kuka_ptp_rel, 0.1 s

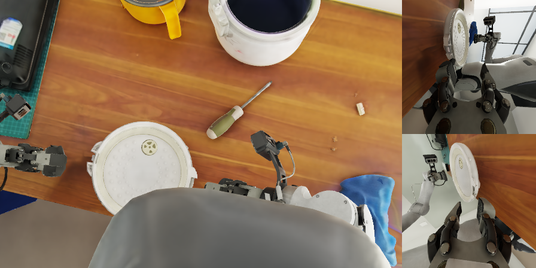R joints -98 -76 75 -110 -23 11 72, 242 10 105, 5 86 -52, -1 -52 -86, 35. L joints 99 -40 -83 -69 -45 -38 -87, 229 310 123, 15 -96 -22, 2 -22 98, 53. Camera 177 20 1048, 17 4 -98, 22 -98 0

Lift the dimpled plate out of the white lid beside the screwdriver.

R: PTP_REL {A1 0.51, A2 1.27, A3 -0.69, A4 0.60, A5 1.66, A6 0.03, A7 -0.75}
R: GRIP(34.2)
L: PTP_REL {A1 -0.39, A2 1.39, A3 2.22, A4 0.30, A5 -1.50, A6 -1.07, A7 0.66}
L: GRIP(54.4)
